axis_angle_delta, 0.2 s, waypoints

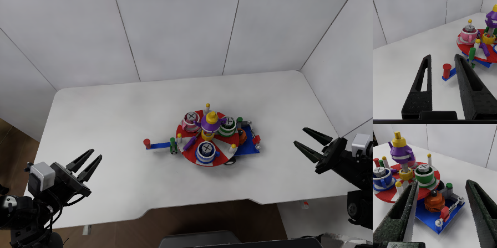R 277 -278 220, 75 66 0, 66 -75 0, 49. L 268 286 219, 78 -63 0, -63 -78 0, 24. Camera 73 61 688, 51 -5 -86, -9 -100 0

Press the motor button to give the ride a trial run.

done
